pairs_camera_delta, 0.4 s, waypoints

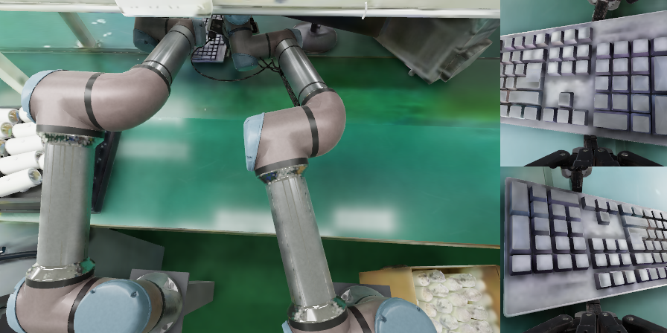R -84 -489 1035, -16 -11 98, 22 -97 -7, 0. L -245 -502 1050, 26 8 96, -3 100 -7, 0. Camera 768, -3 -40 -91

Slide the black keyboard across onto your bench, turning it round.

R: position x=-7 y=+21 z=-14 rotation rx=-0.1 ry=-0.4 rz=-0.3 grip=-1 | L: position x=+5 y=+21 z=-17 rotation rx=-0.1 ry=+0.1 rz=+0.1
